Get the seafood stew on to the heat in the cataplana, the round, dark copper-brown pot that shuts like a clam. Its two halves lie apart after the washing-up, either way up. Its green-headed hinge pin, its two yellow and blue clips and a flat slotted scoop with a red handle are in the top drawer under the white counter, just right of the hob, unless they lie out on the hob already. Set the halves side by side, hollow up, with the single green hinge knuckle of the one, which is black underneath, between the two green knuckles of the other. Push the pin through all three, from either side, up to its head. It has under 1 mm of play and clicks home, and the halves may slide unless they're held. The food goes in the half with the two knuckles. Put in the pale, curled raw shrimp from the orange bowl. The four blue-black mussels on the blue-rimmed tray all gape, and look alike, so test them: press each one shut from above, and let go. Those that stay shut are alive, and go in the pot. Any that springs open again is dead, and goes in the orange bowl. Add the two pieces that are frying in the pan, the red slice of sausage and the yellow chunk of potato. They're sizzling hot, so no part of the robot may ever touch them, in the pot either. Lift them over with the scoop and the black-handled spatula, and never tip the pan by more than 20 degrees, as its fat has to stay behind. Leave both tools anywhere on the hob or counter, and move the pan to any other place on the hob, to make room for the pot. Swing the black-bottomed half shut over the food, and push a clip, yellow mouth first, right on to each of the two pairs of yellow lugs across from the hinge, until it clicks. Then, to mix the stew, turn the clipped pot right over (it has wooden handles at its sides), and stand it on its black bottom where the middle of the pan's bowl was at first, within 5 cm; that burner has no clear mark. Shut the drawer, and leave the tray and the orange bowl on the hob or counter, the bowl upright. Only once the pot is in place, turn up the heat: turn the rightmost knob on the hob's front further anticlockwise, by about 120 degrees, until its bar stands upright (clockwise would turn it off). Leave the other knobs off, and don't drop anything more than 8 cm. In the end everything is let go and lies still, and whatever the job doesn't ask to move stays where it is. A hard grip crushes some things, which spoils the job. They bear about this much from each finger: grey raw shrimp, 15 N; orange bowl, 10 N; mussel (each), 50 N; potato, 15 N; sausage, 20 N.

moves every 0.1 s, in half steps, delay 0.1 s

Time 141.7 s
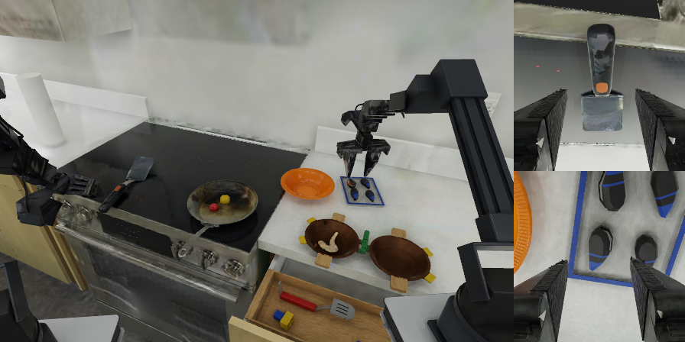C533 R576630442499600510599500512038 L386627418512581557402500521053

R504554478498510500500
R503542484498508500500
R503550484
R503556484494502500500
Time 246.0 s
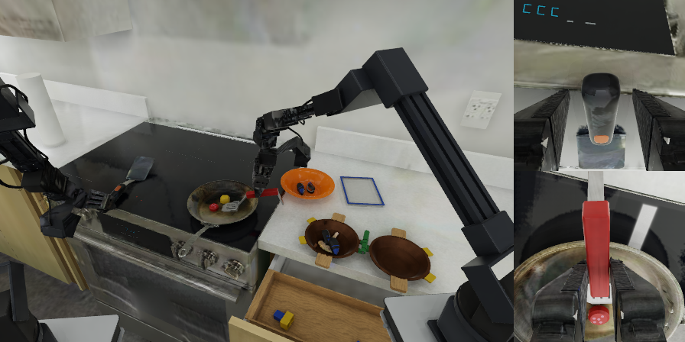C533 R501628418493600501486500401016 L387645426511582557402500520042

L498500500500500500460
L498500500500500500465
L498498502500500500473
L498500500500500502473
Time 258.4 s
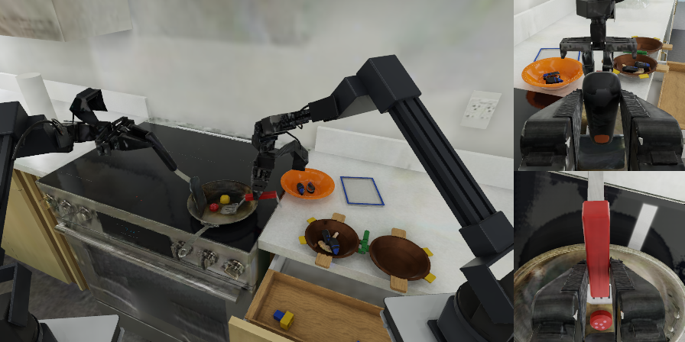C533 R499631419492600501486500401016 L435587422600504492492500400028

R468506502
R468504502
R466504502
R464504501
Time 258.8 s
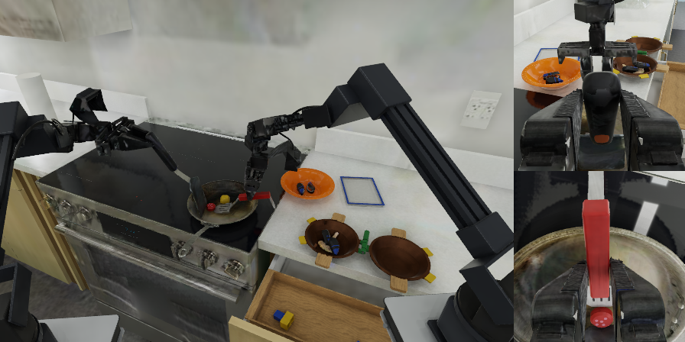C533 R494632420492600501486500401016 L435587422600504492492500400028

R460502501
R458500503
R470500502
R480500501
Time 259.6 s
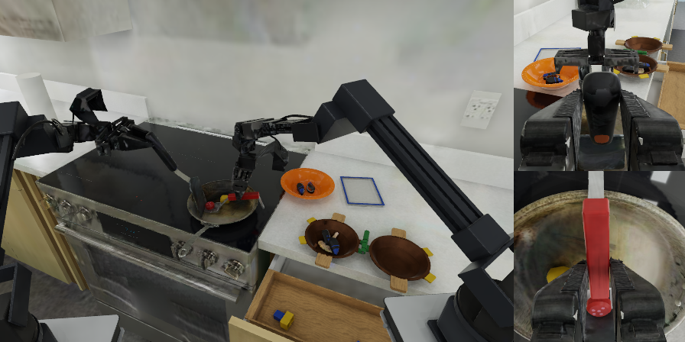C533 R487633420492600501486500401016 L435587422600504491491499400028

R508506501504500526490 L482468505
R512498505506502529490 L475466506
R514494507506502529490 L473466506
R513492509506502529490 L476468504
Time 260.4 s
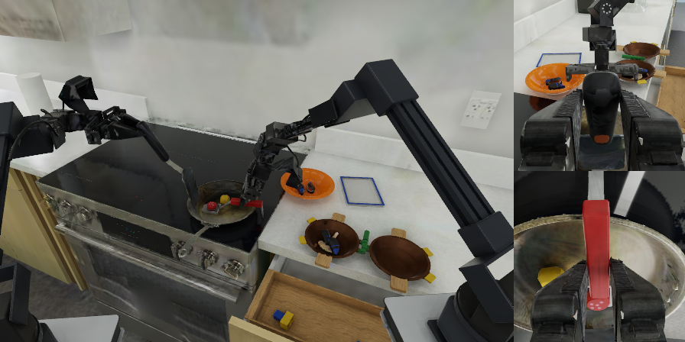C533 R490635418468595502487498401016 L431580423600504491491500400028

R509460511 L496498502
R509462511 L496500502
R509460513 L496502502
R509462511
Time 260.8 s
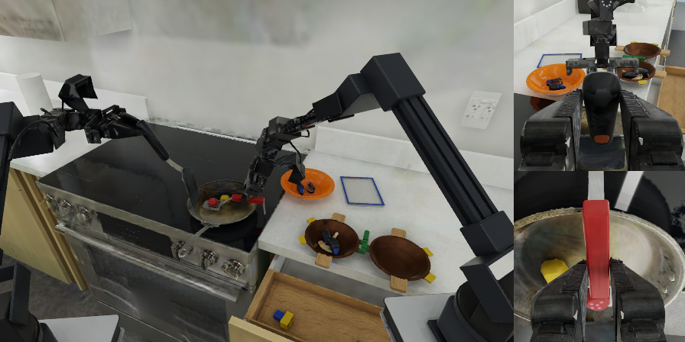C533 R491631418468595502487498401016 L431580423600504491491500400028

R509462511
R509462511
R509464513
R507472513
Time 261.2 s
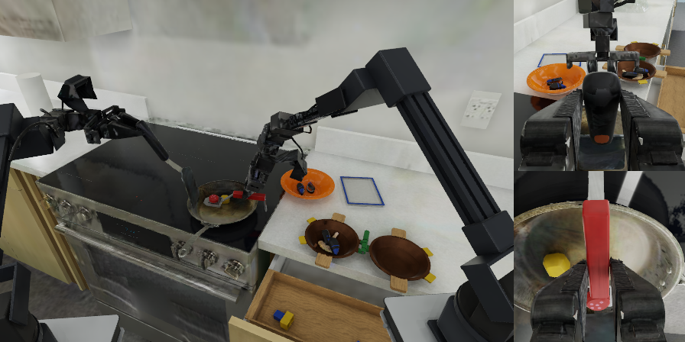C533 R491628418468595502487498401016 L430580423600504491491500400028

R505476510
R505480510
R505476512506500504490
R505478512506500504490
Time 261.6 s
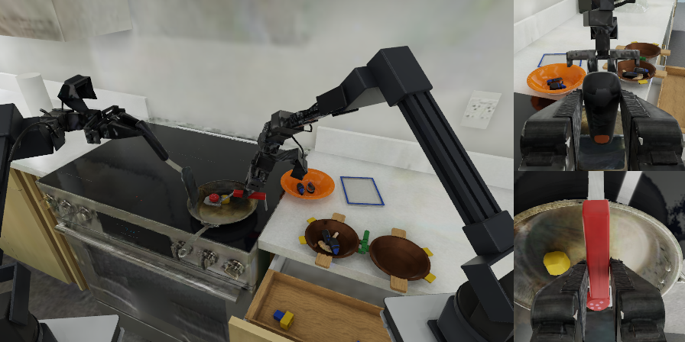C533 R491628417467595502487498401016 L430580423600504491491500400028

R505478514
R503484512
R502490506
R502494504
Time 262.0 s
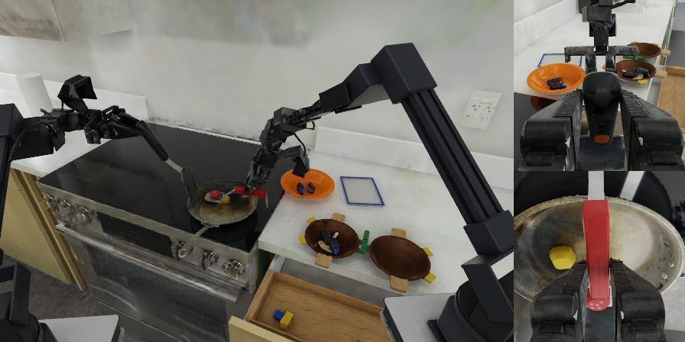C533 R492626419466594504487500401016 L430580423600504491491500400028

R500496502
hold
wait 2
R529494490 L514504503500496500490
R555484484500498498490 L527504510500492498490
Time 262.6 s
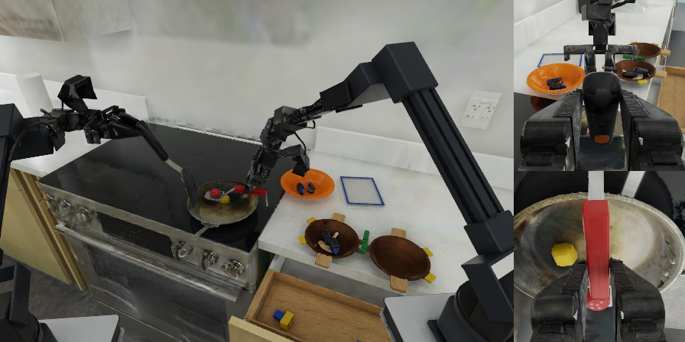C533 R494625418466594504488500401016 L431582424600503493493499400028

R563480487 L533500510502494500490
R569482485500498500490 L539486511504496500490
R572484479 L549484512504496500490
R572486479500498500490 L549484512504496500490
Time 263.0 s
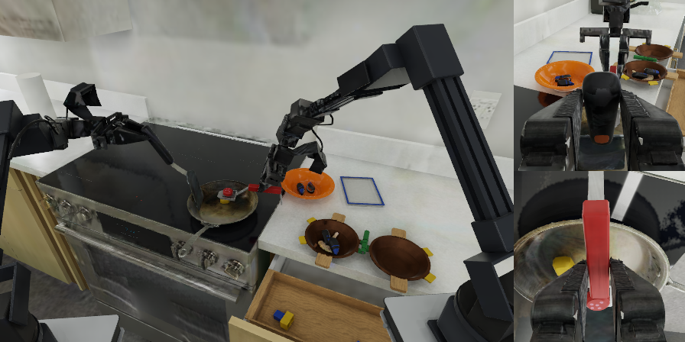C533 R505621415466594504490500401016 L434584426600503498498498400028

R576490479 L547486511506496500490
R578492476500498498490 L543486509506496500490
R572494477498498498490 L539488509506496500490
R574496477498496500490 L532490506
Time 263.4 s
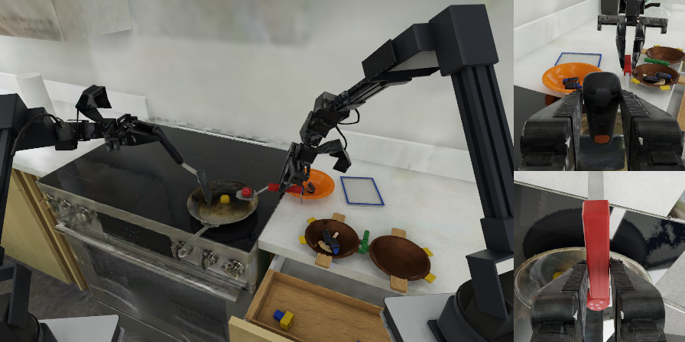C533 R519619412467594504491502400016 L440586428600502502502498400028

R576500473 L524498504
R560504478 L518496501
R562506480498498498490 L516502499
R566506477 L516512499
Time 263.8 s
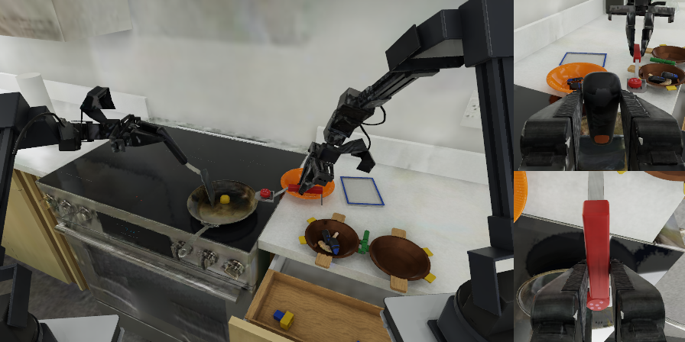C533 R530617409467594504494502400016 L441586428600503503503500400028

R564506477 L514516497
R570506479498498500490 L516512497
R574508475 L514508497
R566508477 L514504499
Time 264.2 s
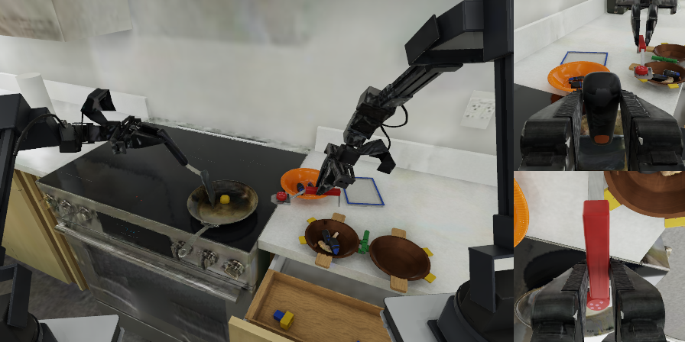C533 R544617405467594504496503400016 L441588428600502503503500400028

R570510475496498500490 L514504497
R572512473 L514504499
R560512476498498498490 L514502499
R562514476496498498490 L512502499
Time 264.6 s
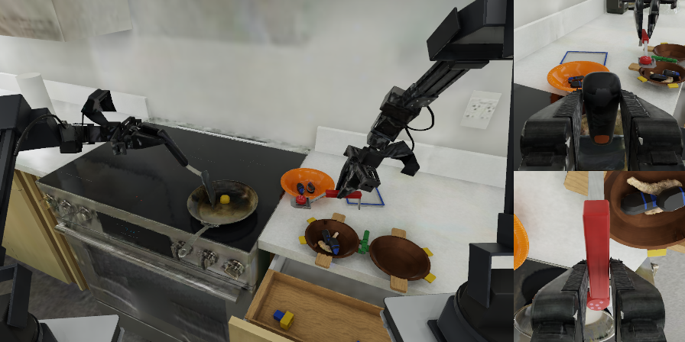C533 R555617402467594504497503400016 L442588428600502503503500400028

R566514473 L508502499
R566516475496496500490 L504500498
R572518473
R574522471496498500490
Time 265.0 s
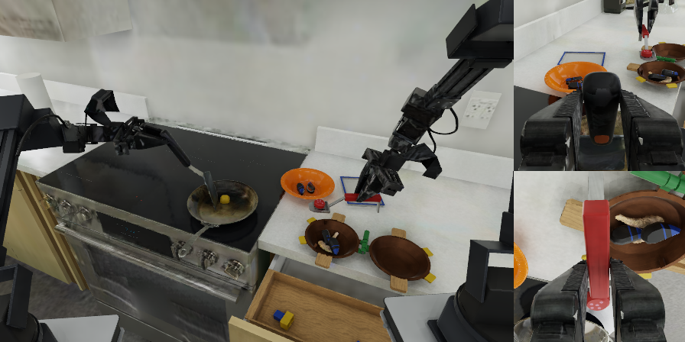C533 R566618399468595503500503400016 L443588428600503502502501400028

R574524471496498500490
R576530469496496500490
R577534467
R558534470494498502490
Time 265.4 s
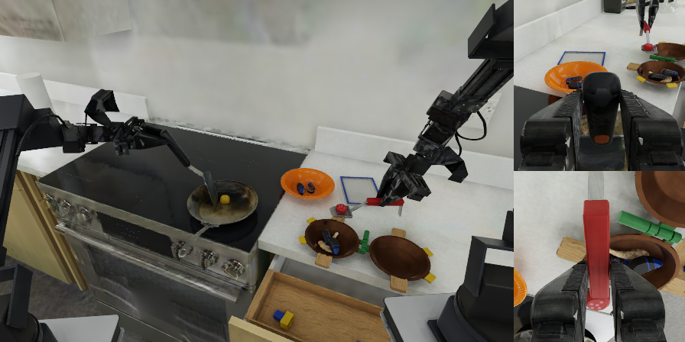C533 R581619396469595505503506400016 L443588428600503502502501400028

R532536472493500487490
R514536477494500471490
R493524481494498466490
R479506488496496466490
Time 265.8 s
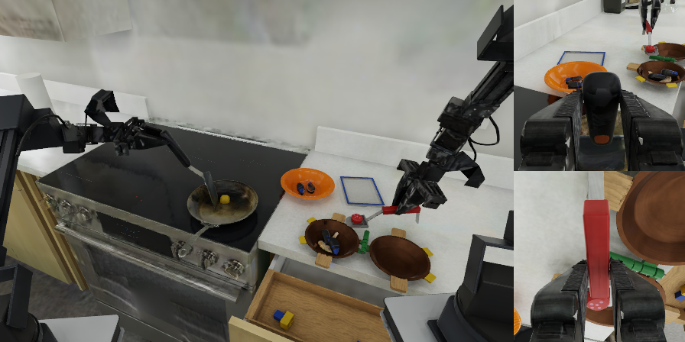C533 R585622393484599503501503400016 L443588428600503502502500400028

R475494490496496466490
R475492490497496464490
R477492490498494466490
R478494492498494472490
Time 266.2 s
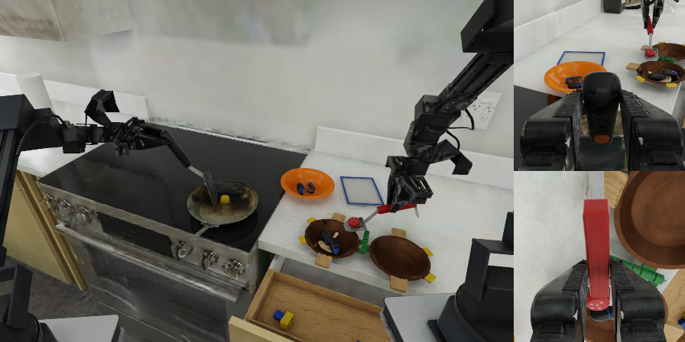C533 R581619393504600504501504400016 L443588428600503502502500400028

R483498491498494478490
R491504491495496486490
R491506491495496486490
R491502491495498484490
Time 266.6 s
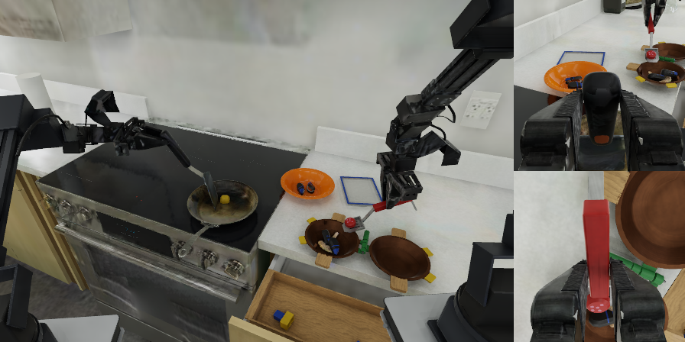C533 R580617393513599504502504400016 L443588428600503502502500400028

R486500493497498482490
R484500493497496482490
R490504493497496488490
R495508492494496494490
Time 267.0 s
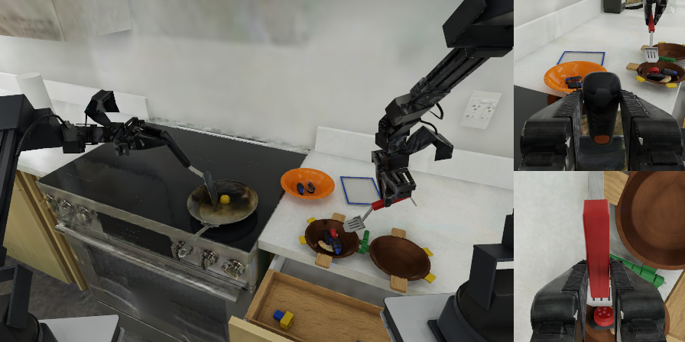C533 R578615393522597505503504400016 L443588428600503502502500400028

R497512492494498498490
R498512494
R498512496
R498512496
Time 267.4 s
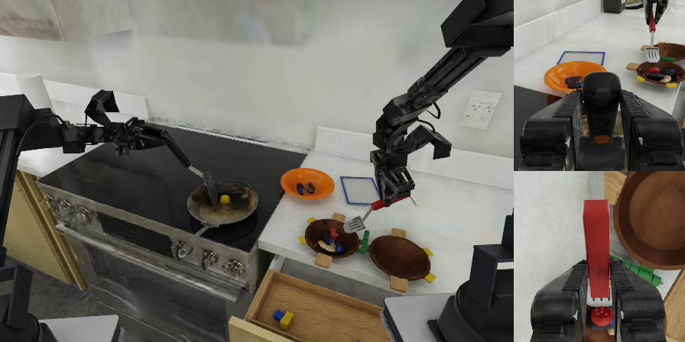C533 R578615393522597504504503400016 L443588428600503502502500400028

R496514496
R496512496
R498508498
hold
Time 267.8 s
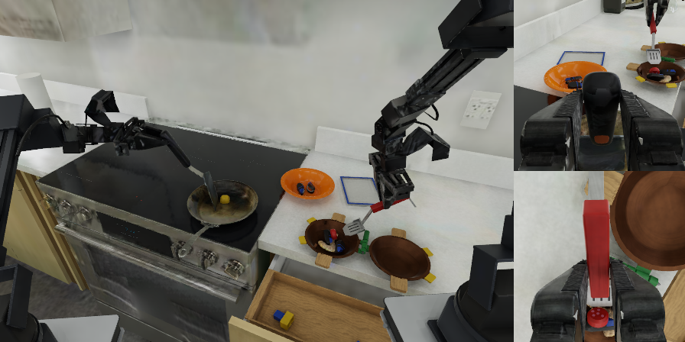C533 R578616392523597503504502400016 L443588428600503502502500400028

hold
hold
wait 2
R473494510502502500490
R446484522
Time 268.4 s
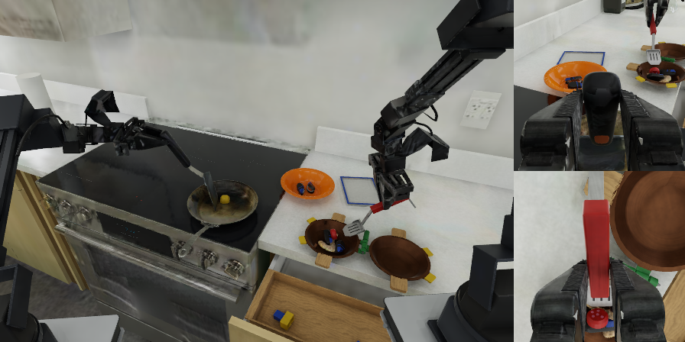C533 R577616393523597503503502400016 L443588428600503502502500400028

R426482529502502502490
R446488520
R448488520502504502490
R442484524502506504490
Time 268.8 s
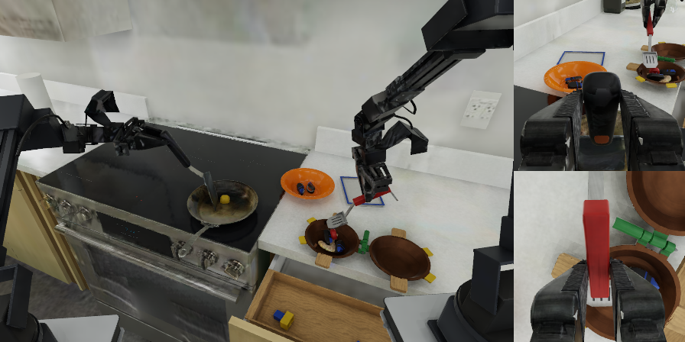C533 R565613398522597504501504400016 L443588428600503502502500400028

R426482529502504504490
R448486520
R446488520502502502490
R442486526504504504490
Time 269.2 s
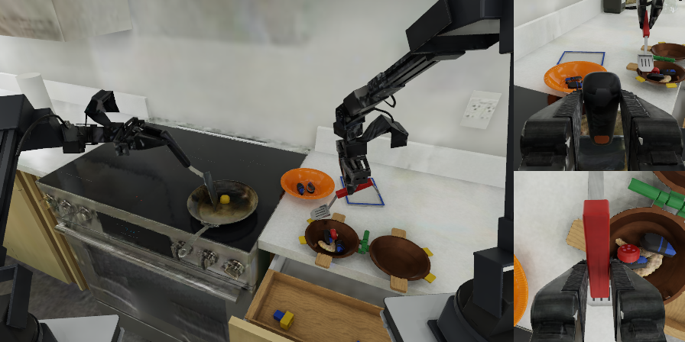C533 R556611401521598504499504400016 L443588428600503502502500400028

R426486531504504504490
R446490520
R444490520500504504490
R440490526500510506490
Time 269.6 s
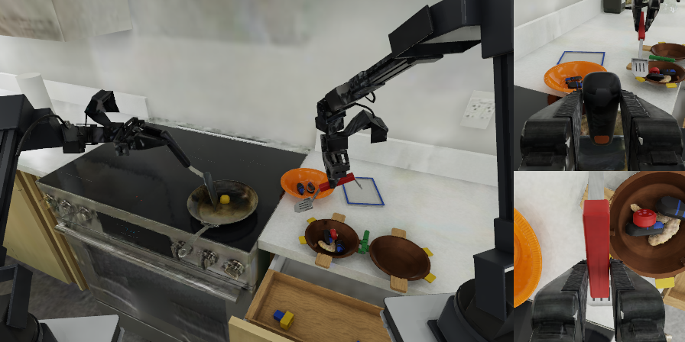C533 R545610406519598505495506400016 L443588428600503502502500400028

R434490527500510506490
R428490529502510506490
R424492529502510506490
R424490531502510506490
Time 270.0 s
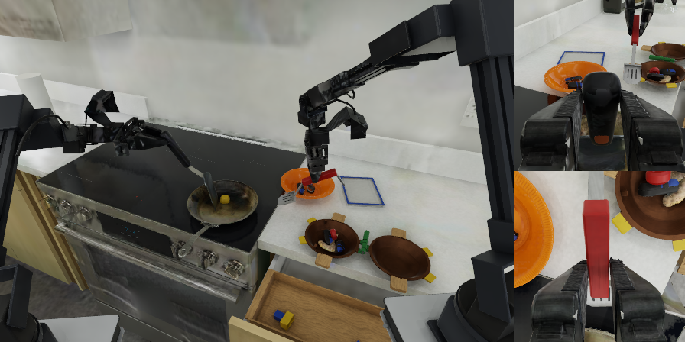C533 R534609411516599504489506401016 L443588428600503502502500400028

R419490532501510508490
R419488532501512508490
R426490531501510508490
R426490529499514508490
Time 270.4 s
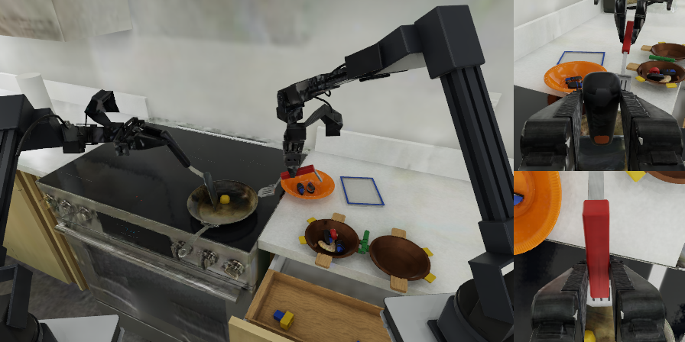C533 R519609417512599503480505402016 L443588428600503502502500400028

R423490533497518510490
R426510529497516508490
R436526525497512508490
R449528518498508506490
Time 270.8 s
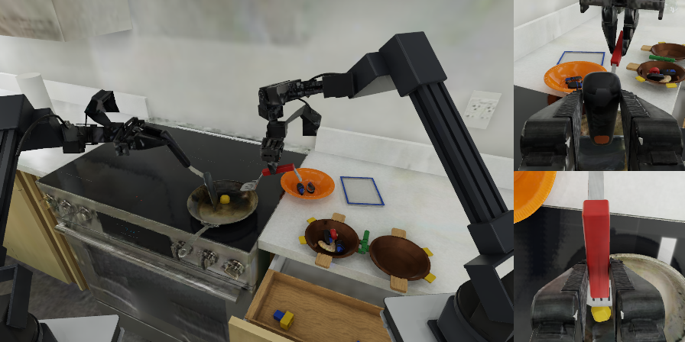C533 R508614422509600499471502404016 L443588428600503502502500400028

R471526512500504504490
R485524507
R492522505
R494518506
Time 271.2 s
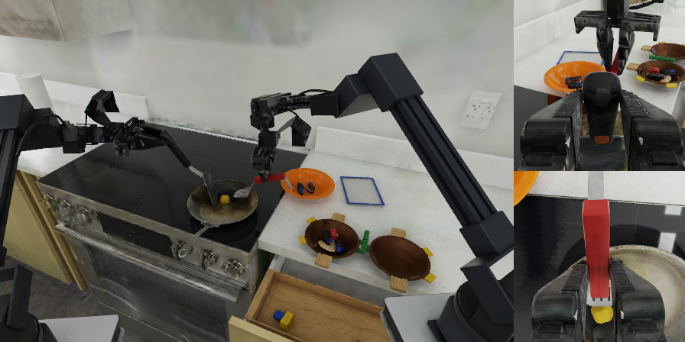C533 R506620423508600499470501405016 L443588428600503502502500400028

R494510504
R496506504
R496506502
R498508502
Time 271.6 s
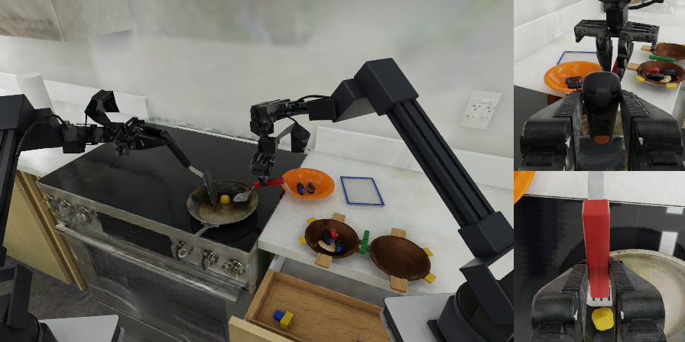C533 R506623423508600499470502405016 L443588428600503502502500400028

R498506502
R498506500
hold
R496494500
